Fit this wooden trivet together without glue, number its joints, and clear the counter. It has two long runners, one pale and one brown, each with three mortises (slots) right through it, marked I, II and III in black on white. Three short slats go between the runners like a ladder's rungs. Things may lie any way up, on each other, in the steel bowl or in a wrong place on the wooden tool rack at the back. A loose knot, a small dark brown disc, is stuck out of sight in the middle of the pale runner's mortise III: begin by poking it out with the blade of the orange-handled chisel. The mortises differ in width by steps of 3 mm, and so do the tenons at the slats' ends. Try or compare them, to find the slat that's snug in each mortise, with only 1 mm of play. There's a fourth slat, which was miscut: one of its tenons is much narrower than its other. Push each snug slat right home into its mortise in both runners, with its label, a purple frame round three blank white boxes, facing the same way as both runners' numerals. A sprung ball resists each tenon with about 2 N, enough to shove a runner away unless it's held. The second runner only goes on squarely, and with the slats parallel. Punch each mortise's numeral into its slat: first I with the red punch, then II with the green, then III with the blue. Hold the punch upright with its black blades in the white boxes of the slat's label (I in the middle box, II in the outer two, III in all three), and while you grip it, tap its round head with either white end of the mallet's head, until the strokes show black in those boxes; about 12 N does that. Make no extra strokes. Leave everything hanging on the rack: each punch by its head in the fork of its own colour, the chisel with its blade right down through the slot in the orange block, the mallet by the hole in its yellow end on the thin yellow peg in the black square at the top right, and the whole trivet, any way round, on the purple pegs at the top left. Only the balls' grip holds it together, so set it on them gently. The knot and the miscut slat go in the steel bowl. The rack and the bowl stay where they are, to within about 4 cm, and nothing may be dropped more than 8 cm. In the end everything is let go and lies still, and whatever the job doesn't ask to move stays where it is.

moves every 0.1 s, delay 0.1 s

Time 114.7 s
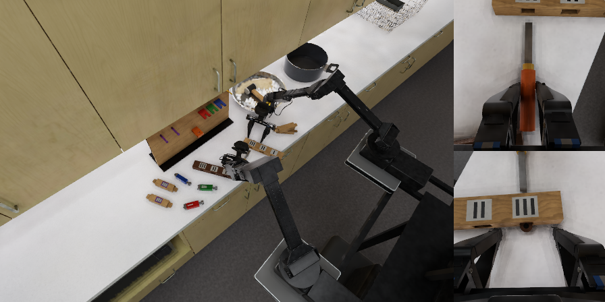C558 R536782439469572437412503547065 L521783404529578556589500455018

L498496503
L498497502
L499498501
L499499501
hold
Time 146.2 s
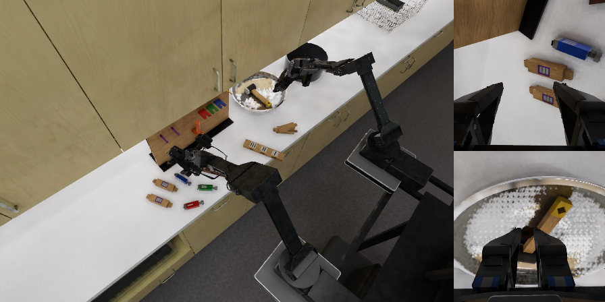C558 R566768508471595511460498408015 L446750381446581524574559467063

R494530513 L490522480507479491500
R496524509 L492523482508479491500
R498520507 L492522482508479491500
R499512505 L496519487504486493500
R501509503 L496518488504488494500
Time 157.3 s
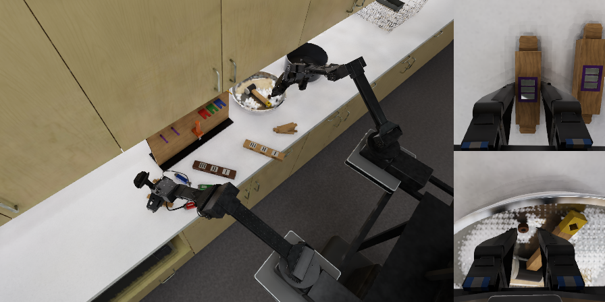C558 R566774509472596510461498408025 L427782357468594511538502592030

R511460476497504501540 L518462525501511501490
R509471479497505501527 L519471527500510500490
R504477477494507502508 L525475533500512500490
R501482472492510502500 L529477534500514500490
R499482470491510502500 L531478533501515500490
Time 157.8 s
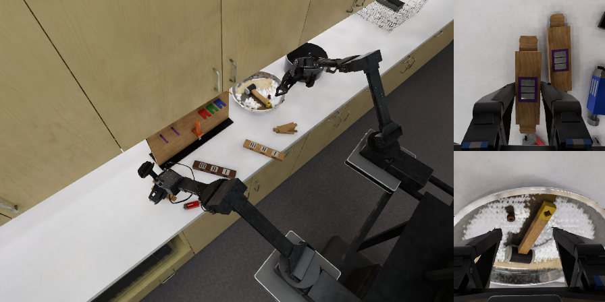C558 R571761499471596506452491413064 L435773365471595514552503585030

R497484467491509501500 L533477534501515500490
R497485467490509501500 L534478533501515500490
R497486467490509501500 L535477533501515500490
R498490476493506501500 L526480526501511500490
R498490472492507500500 L528481524501511500490
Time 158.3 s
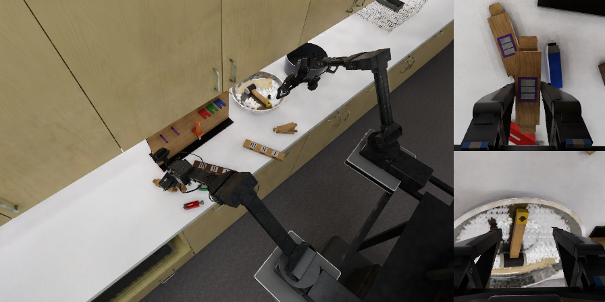C558 R570755488470596499441481421064 L447769375476595519567502574030

R500488467490509500500 L531481524500513500490
R500487462489510500500 L533479525501514500490
R500487462489510499500 L538479529501515500490
R501488462489510499500 L541479528501515499490
R502488461489510499500 L542479527501516499490
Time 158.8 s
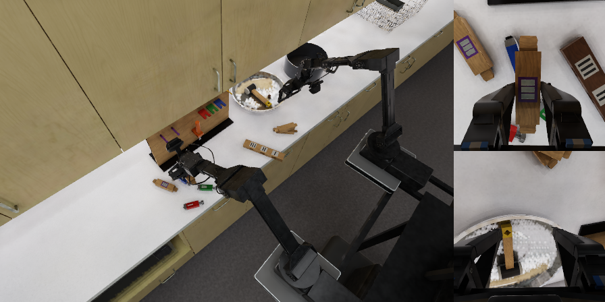C558 R571750476470595490430471434064 L459766383481596523580502560030

R502492472492507499500 L530482519501511500490
R503492469491508499500 L531482518501511500490
R505492463489510498500 L536483518501513500490
R505491461488510498500 L537483519501514500490
R504492460488509498500 L542487521502516500490
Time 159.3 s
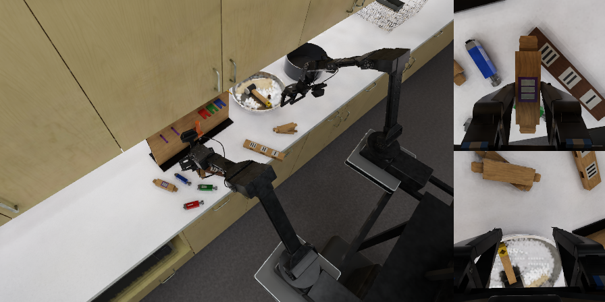C558 R573745462469593481420464451064 L473762391487596526591501542030

R505493461488510497500 L545491521502516499490
R506493461488511497500 L545494519502516499490
R500499467488510496500 L545497518502516500490
R495504474487510496500 L546500517502516500490
R493508478487510496500 L545501516502516500490
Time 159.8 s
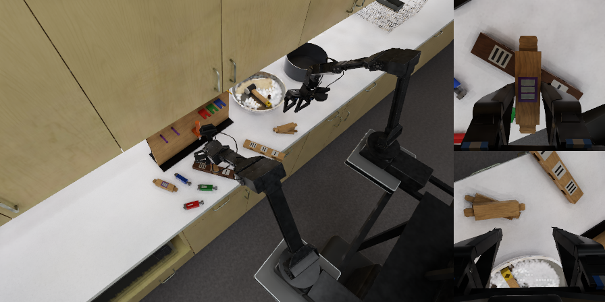C558 R574742450469591472413461471064 L490764397495596529598499518030

R495509483490507497500 L533498512501511500490
R491513487490507496500 L533500510501511500490
R487519488488509495500 L537503509501513500490
R484520489487510495500 L540503509502514500490
R483519490488509495500 L546505508501514499490
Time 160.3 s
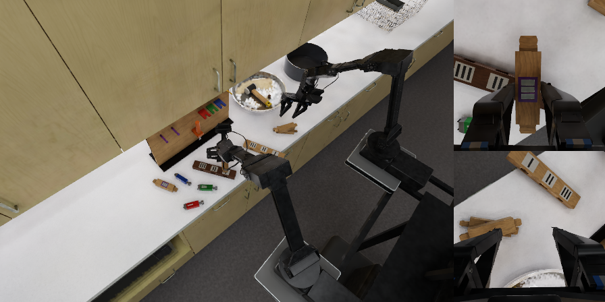C558 R570746446469589465408463487064 L501767400500595530600500502030

R482520489488509494500 L547506506501515499490
R482521489487510494500 L548508505501516500490
R487515490491506496500 L534505504501511500490
R488515490490507496500 L536506502500511500490
R486518489488509494500 L539508499500512500490
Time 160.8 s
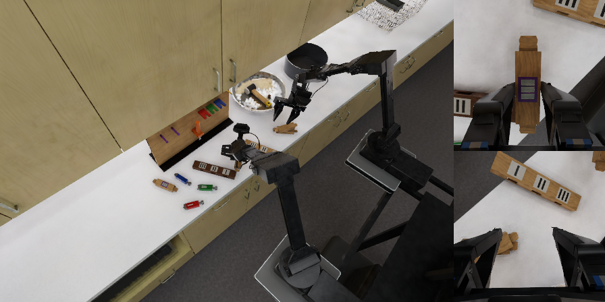C558 R564752444470585457405469504064 L517770403506595532598500481030

R485520488488509494500 L542510497500513499490
R484521486487509493500 L546513497500514499490
R483522485487510493500 L546515496500515500490
R486519486489508494500 L539515494499512500490
R485521484488509493500 L530519494498508499490
